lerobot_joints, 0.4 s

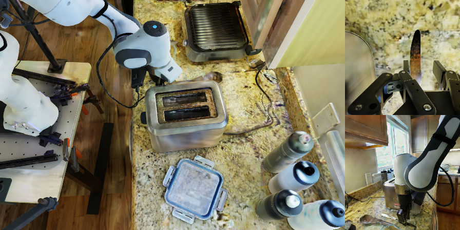R joints 0 13 9 -135 -5 148 8, 507 87 29, 1 0 -100, -9 100 -1, 43. Camera 578 -461 883, -2 46 -89, 100 3 -1
{"j1.pos": 0.2, "j2.pos": 12.5, "j3.pos": 9.4, "j4.pos": -134.8, "j5.pos": -4.9, "j6.pos": 148.0, "j7.pos": 7.8, "grip.pos": 49}

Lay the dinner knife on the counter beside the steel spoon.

{"j1.pos": -0.4, "j2.pos": 13.2, "j3.pos": 9.9, "j4.pos": -134.0, "j5.pos": -4.6, "j6.pos": 147.4, "j7.pos": 7.4, "grip.pos": 49}
